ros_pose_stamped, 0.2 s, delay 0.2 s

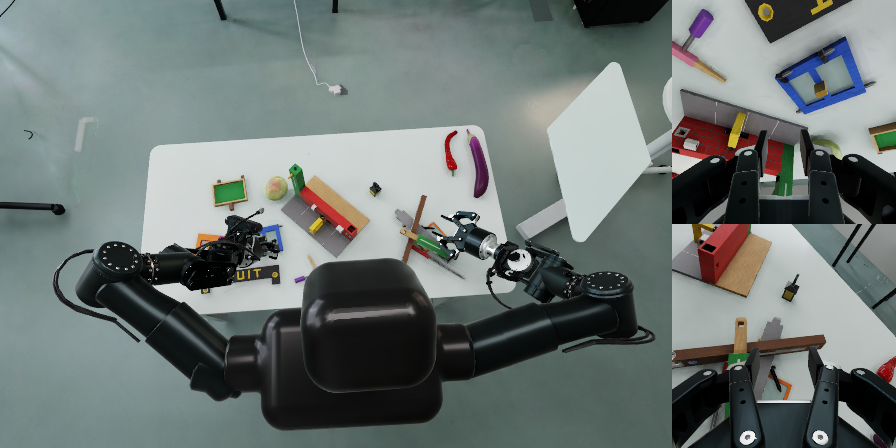R 338 -302 140, 59 52 -61, 79 -54 30, 50. L 329 201 130, 42 -28 -87, 42 90 -9, 33. Camera 9 17 1214, 31 -1 -95, -7 -100 -1
right_pose: {position: {x: 0.3383, y: -0.3017, z: 0.1399}, orientation: {x: -0.762, y: -0.475, z: -0.435, w: 0.071}}
right_gripper: {position: 0.0499}
left_pose: {position: {x: 0.3288, y: 0.2007, z: 0.1297}, orientation: {x: 0.197, y: 0.946, z: -0.096, w: 0.240}}
left_gripper: {position: 0.0325}

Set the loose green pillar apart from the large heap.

right_pose: {position: {x: 0.3008, y: -0.3105, z: 0.1082}, orientation: {x: -0.744, y: -0.472, z: -0.450, w: 0.144}}
right_gripper: {position: 0.0493}
left_pose: {position: {x: 0.3223, y: 0.2223, z: 0.1487}, orientation: {x: 0.121, y: 0.968, z: -0.061, w: 0.212}}
left_gripper: {position: 0.0323}
